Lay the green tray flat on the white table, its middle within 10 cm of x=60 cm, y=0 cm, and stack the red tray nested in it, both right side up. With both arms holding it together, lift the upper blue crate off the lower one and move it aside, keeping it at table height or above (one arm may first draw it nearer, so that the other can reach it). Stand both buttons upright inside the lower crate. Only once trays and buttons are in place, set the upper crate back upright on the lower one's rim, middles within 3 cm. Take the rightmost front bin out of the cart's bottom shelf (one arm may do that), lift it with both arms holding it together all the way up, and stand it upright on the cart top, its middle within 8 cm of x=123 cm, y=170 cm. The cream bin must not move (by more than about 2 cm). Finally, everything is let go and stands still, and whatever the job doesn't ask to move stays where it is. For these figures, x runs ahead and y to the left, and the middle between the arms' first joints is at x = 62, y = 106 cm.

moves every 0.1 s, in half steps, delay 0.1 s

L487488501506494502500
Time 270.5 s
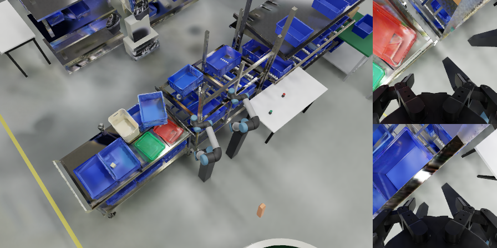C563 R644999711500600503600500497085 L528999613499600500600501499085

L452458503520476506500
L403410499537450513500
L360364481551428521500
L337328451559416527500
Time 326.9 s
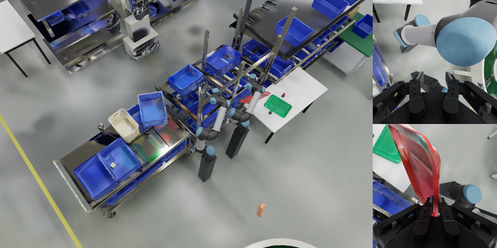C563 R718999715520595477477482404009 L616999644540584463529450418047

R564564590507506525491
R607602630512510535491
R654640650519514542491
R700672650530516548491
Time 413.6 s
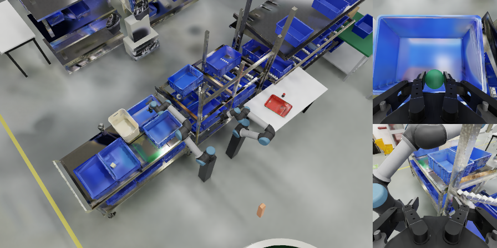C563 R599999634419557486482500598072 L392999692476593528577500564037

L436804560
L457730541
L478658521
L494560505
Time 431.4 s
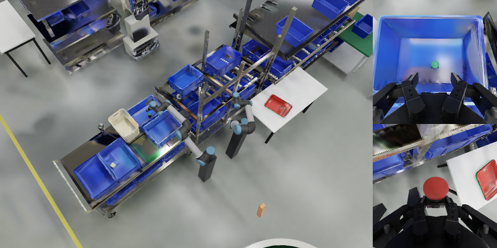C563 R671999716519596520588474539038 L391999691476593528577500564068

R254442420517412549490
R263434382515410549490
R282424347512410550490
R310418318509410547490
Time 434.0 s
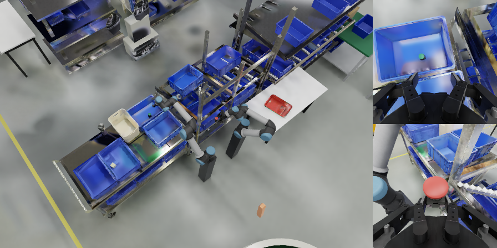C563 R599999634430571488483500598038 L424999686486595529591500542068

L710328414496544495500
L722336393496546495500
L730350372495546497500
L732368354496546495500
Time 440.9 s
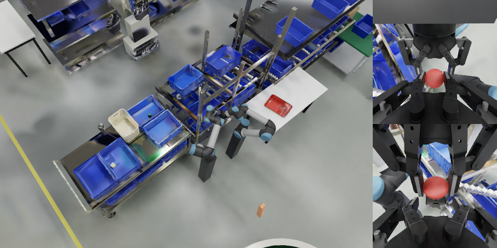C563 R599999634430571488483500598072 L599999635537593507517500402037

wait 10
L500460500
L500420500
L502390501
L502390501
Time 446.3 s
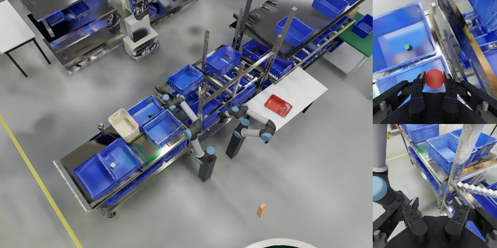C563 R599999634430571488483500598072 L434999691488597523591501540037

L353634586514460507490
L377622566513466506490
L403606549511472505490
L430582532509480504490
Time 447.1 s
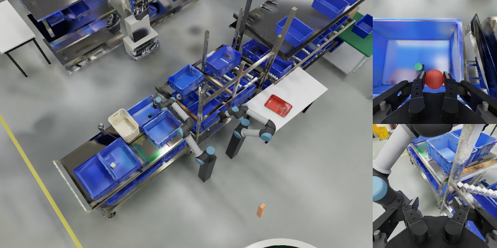C563 R599999634430571488483500598072 L405999706476593528577500564037

hold
hold
hold
L486558517
L463688550
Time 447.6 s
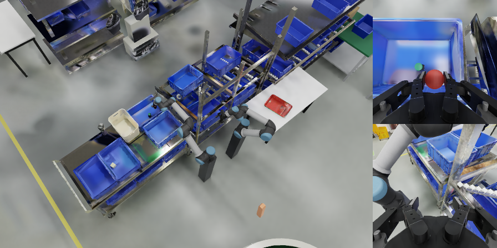C563 R599999634430571488483500598072 L405999707476593528577500564037

L451804568
L467726548
L485656526
L496558509
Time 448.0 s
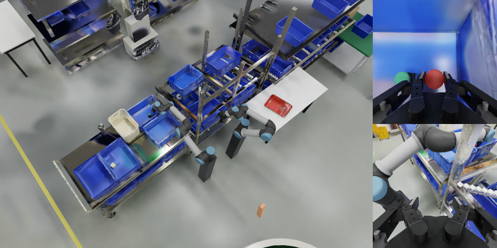C563 R599999634430571488483500598072 L398999716476593528577500564037

L498546506
hold
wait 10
L500510500
L500522500
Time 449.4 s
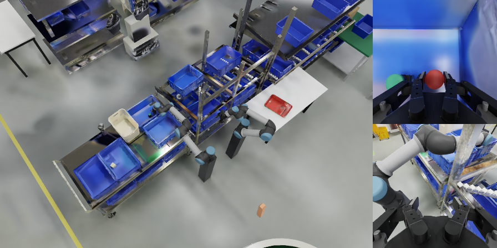C563 R599999634430571488483500598072 L398999716476593528577500564037

L500524500
L500522500
L500516500498500499521
L501516498498500499521
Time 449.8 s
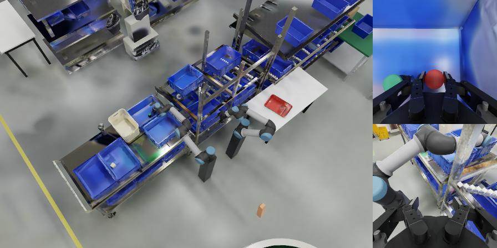C563 R599999634430571488483500598072 L397999717475592529577500564037

L501514498499500497523
L501514498499500497518
L500508500500500500506
L499508497
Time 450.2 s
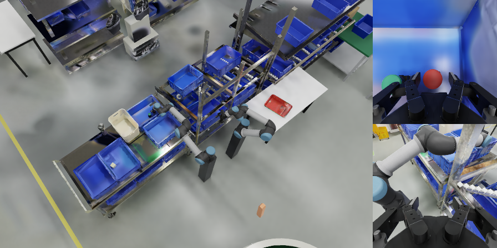C563 R599999634430571488483500598072 L398999717476593529577500564060

L501478498500500500505
L500442500501500498505
L503412495500500500508
L507398490
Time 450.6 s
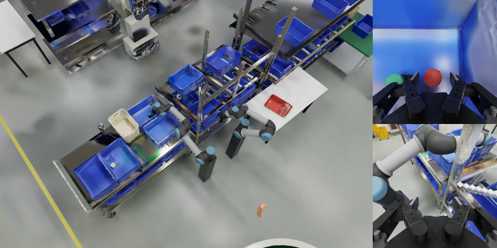C563 R599999634430571488483500598072 L398999716476593528577500564065

L515380479
L520372475
L525366471
L525366471
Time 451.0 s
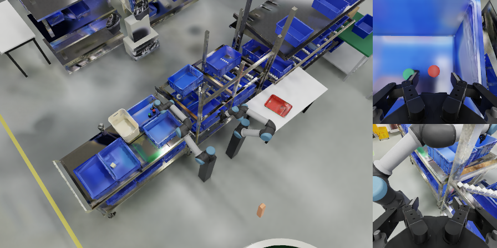C563 R599999634430571488483500598072 L401999712476593528577500564068

L526368469
L526368469
L516416480
L507460490
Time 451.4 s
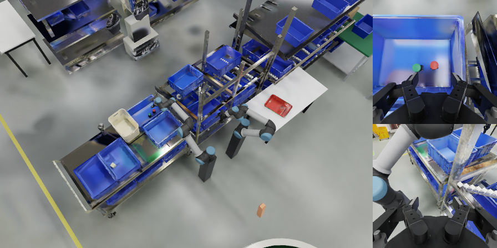C563 R599999634430571488483500598072 L406999707476593528577500564068

L500494500
L500494500
L500494500
L501496498
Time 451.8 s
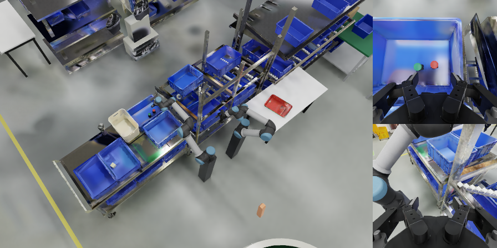C563 R599999634430571488483500598072 L406999707476593528577500564068

hold
hold
hold
hold
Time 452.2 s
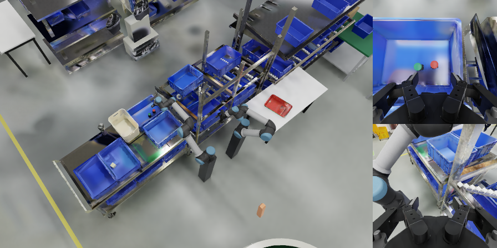C563 R599999634430571488483500598072 L406999707476593528577500564068

hold
L496498495500498500500
L492494480501492498500
L485488455504482498500
L478482429505472496500
L474478407507464497500
L475476385508458496500
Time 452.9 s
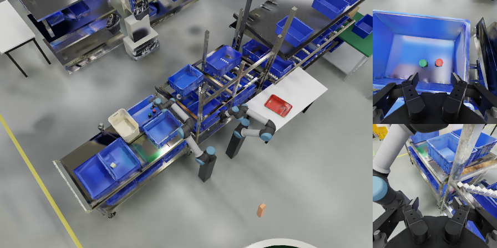C563 R599999634430571488483500598072 L402999696473593527566497575068

L478474366509452497500
L485476346511446495500
L494478333512442496500
L505484321515440496500
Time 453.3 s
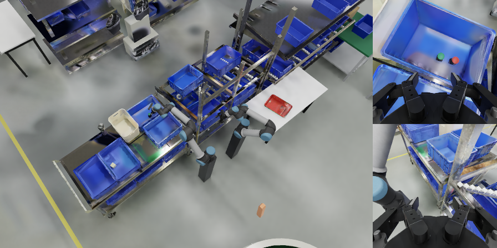C563 R599999634430571488483500598072 L399999669468592523538490592068

L517488314515438496500
L529494311515438496500
L540500312516440499500
L551508317516442499500
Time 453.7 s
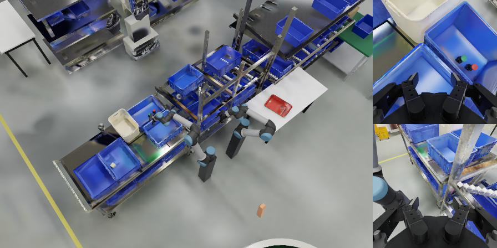C563 R599999634430571488483500598072 L404999635461590518500480598068

L559512327516444499500
L563516342514448500500
L565518357513452502500
L563520378512460501500
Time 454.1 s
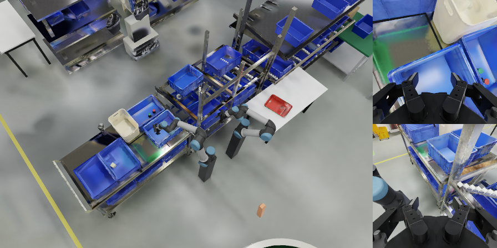C563 R599999634430571488483500598072 L416999605456589513468471590068

L554518401510466500500
L540516428507476500500
L526512455504484501500
L512506479503494499500
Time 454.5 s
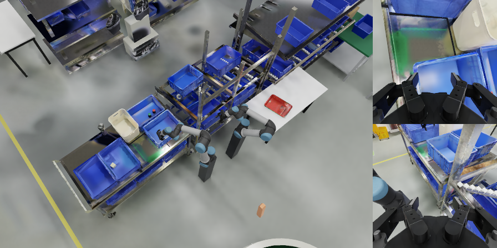C563 R599999634430571488483500598072 L424999591454588510453466582068

L503502495
L498502499
hold
hold
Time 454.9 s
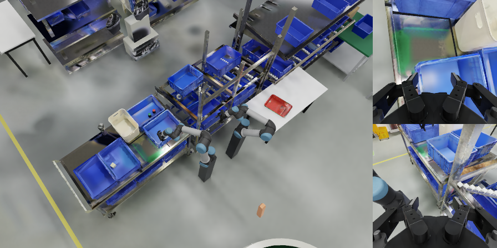C563 R599999634430571488483500598072 L424999590454588510453466581068

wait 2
L511524498501494498500
L540574491508480496500
L567616483512468494500
L567604483513470495500
L537552492507484497500
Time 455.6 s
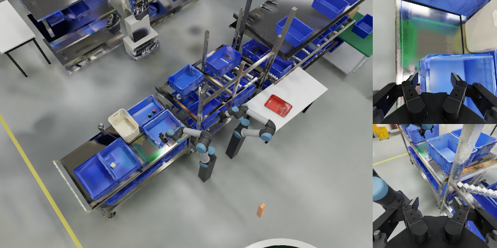C563 R599999634430571488483500598072 L432999588455589508441464572068

L511512498
hold
hold
hold
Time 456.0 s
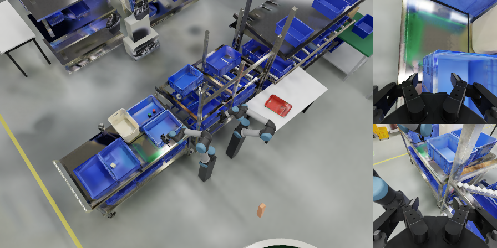C563 R599999634430571488483500598072 L435999587456589508438463569068

R491498503499500502500
R469490517493502507500
R437482539487506515500
R412472563480510522500
R396470584476510527500
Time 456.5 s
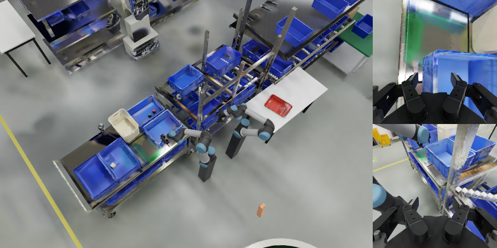C563 R590999640425564485485506599072 L435999587456589508438463569068

R396470601474510531500
R401474614474508531500
R418478618476508532500
R435486618477504530500
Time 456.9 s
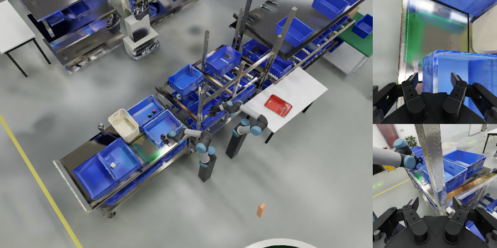C563 R571999660413545481488520597072 L435999587456589508438463569068

R455492607481504528500
R472498593484502523500
R485500570489502519500
R494502544494500513500
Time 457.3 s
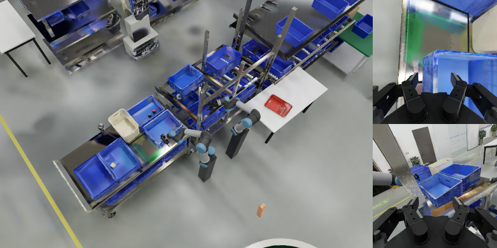C563 R565999677407528478486528595072 L435999587456589508438463569068

R498502520
R499500504
hold
hold
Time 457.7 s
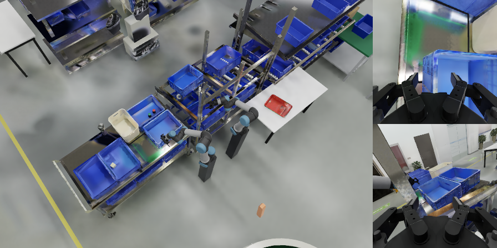C563 R565999680406526478486529595072 L435999587456589508438463569068

hold
R495498504498500499500
R479500517495502494500
R453504533487504486500
R425510548480508479500
R399518559475510476500
R376528563472514471500
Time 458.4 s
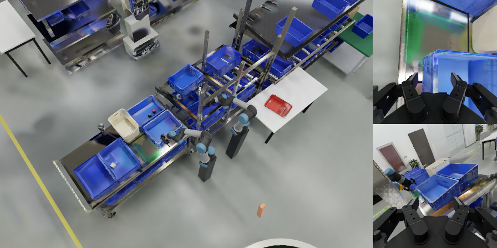C563 R553999688408534479494540591072 L435999587456589508438463569068

R356544561471516465500
R340560552470520462500
R328578541471522461500
R321594527472524459500
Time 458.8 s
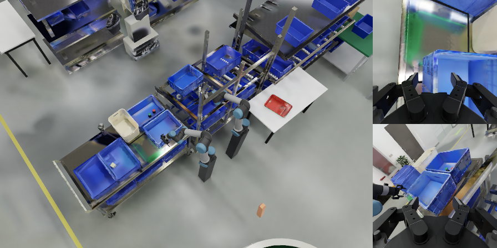C563 R525999699416551482515555582072 L435999587456589508438463569068

R322608508475524459500
R327620490480524459500
R340626472485526463500
R355626460488526468500
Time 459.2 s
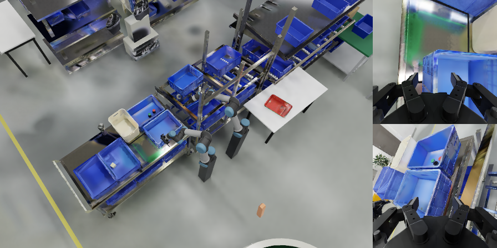C563 R493999699429569486542558569072 L435999587456589508438463569068

R373622451492524470500
R396610447494520474500
R419594449498516479500
R444574459497512486500
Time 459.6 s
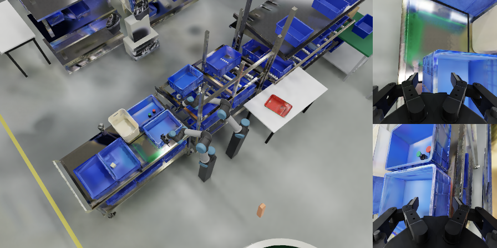C563 R472999690440579492561552560072 L435999587456589508438463569068

R465548473498508492500
R485522487
R497506493
R501502496
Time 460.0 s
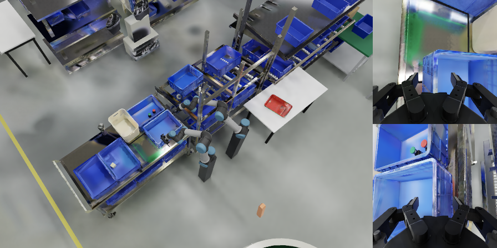C563 R468999687442581494565550557072 L435999587456589508438463569068

R499502497
hold
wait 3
R493510500500500500485 L494510501500502500487
R484520501500502500485 L492520502500502500487
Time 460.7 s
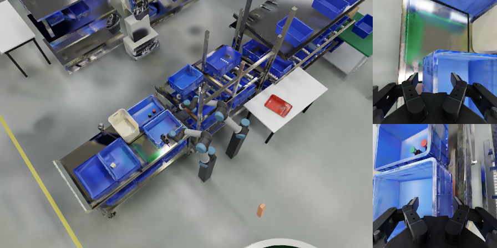C563 R468999687442581494565550557072 L435999587455589508438463569068

R480522501500502500485 L489526502500500500488
R482520502500502500485 L489526502500500500488
R482520502500502500487 L487526501500500500489
R483522503500502500487 L490526500501500498489
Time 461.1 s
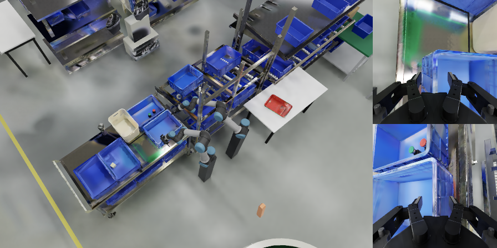C563 R465999687442581495565550557045 L433999588455589509439462570045

R486516500 L493520500
R488514499 L493518500
R488512499 L490518500
R490514500 L489520502
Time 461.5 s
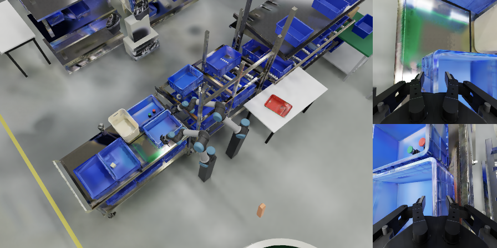C563 R462999687442581495566550556044 L431999588456589509439462569044

R490514500 L489518502
R490514500 L490514500
R490512500 L491512499
R491508499 L493512500
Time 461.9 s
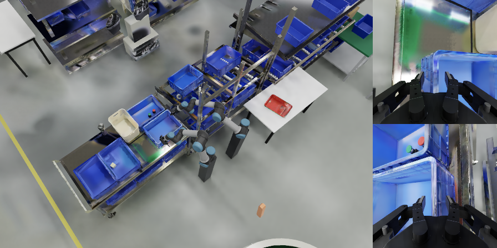C563 R461999687442581495566550556044 L430999588456589509439462569044

R493508500 L492512502
R496506499 L494510501
R497506501 L494506501
R497504501 L496506499
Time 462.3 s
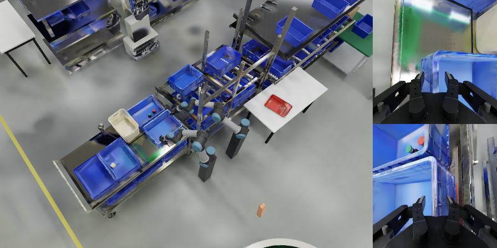C563 R460999687442581495566550556044 L429999588455589509439462569044

R497504501 L496506499
R497504501 L497506501
R498504499500502500460 L497506501498500499460
R498504499500502500460 L497506501498500499460
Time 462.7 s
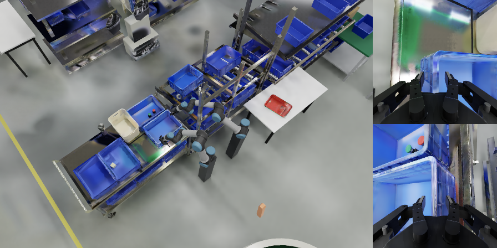C563 R460999687442581495566550556044 L429999588456589509439462569044

R498502499500500500460 L498504499500500500460
R499500502500500500470 L497502501500500500472
R499500502500500500478 L498502499500500500485
R499498502500500500478 L500502500500500500485
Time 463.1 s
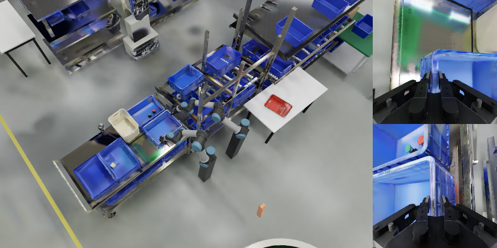C563 R459999687442582495566550556023 L429999588455589509439462570015

R500496500500500500477 L500498500500500500485
R500494500 L500496500
R500486500 L500488500
R499476502 L500478500
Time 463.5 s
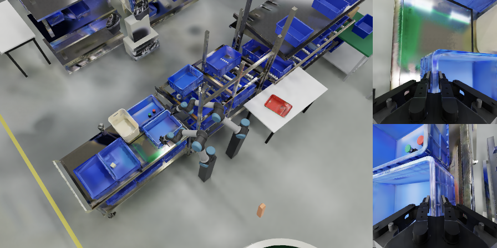C563 R459999687443582495566550556023 L429999588456589509439463570015

R499476502 L500480500
R499480502 L497486501
R499486502 L496492502
R499486502 L496492502
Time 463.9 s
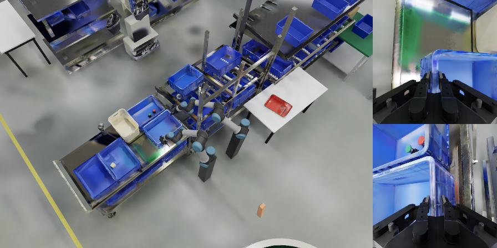C563 R459999687443582495566550556023 L429999588456589508439463570015

R499488502 L497492501
R499490502 L497494501
R500494500 L497496501
R500496500
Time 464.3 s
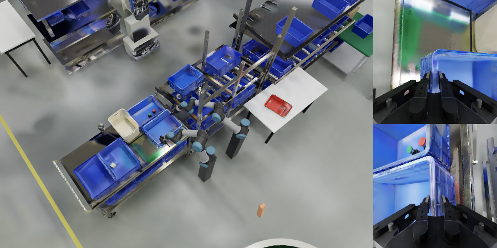C563 R459999687443582495566550556023 L429999588456589509439463570015

hold
R500468500 L501468498
R500438500 L501438498
R501414498 L501414498
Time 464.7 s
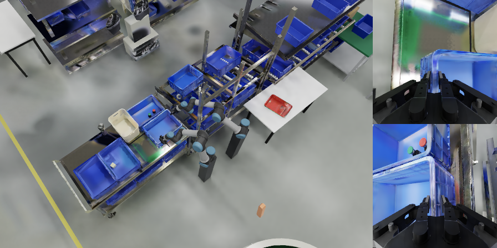C563 R459999687442582495566550556023 L429999588456589509439463570015

R501416498 L501416498
R501416498 L502416497
R501416498 L502416497
R501416498 L502416497
